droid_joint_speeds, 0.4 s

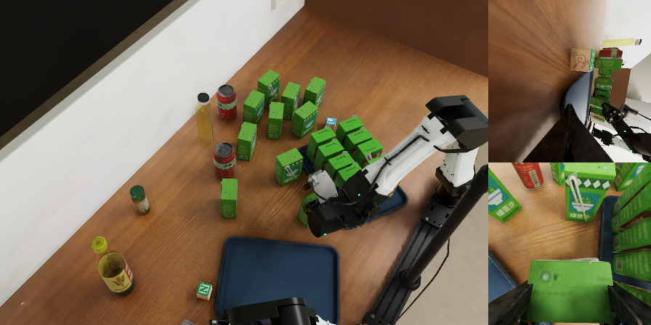R joints 58 106 62 -37 41 77, 273 -10 71, 61 -25 -75, -36 -93 2, 55. L joints 44 128 64 -50 60 28, 300 339 19, 46 -76 -46, 23 -40 89, 0. Camera 78 580 1101, 33 -47 -82, -82 -58 0

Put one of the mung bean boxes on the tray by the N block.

[0.09, -0.06, 0.43, -0.35, 0.05, -0.04, 0.67, 0.00, 0.00, 0.00, 0.00, 0.00, 0.00, 1.00]
